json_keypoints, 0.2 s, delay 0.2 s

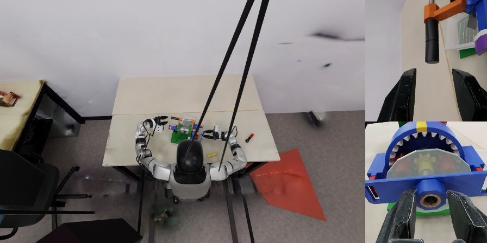R 297 -107 99, 16 96 -22, 98 -17 -4, 28. L 367 151 172, 49 -80 -35, -49 8 -87, 33. Camera -179 24 1119, 49 2 -87, 1 -100 -1
{"right": {"points": [277.5, -223.0, 125.0, 272.8, -103.3, 99.9, 320.3, -111.6, 97.8]}, "left": {"points": [308.7, 247.0, 213.9, 354.2, 153.3, 148.9, 380.0, 148.9, 194.5]}}

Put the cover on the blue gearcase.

{"right": {"points": [274.9, -223.0, 123.7, 283.8, -105.7, 97.9, 303.4, -109.1, 96.9]}, "left": {"points": [308.7, 247.0, 214.0, 354.4, 153.2, 149.3, 379.7, 148.8, 194.2]}}
